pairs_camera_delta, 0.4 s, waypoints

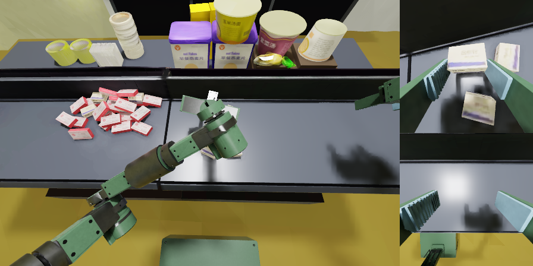R 453 -72 399, 2 11 99, 100 2 -3, 86. L 33 -85 564, 5 -16 99, 97 23 -1, 55. Base. Head 14 41. Camera 520, -2 -46 -89

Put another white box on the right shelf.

R: position x=+0 y=+0 z=+0 rotation rx=+0.0 ry=-0.2 rz=+0.4 | L: position x=+0 y=+3 z=+5 grip=-6 | base forward=+0 left=+0 turn_left=+0.0 | head pan=-0.4 tilt=-1.0
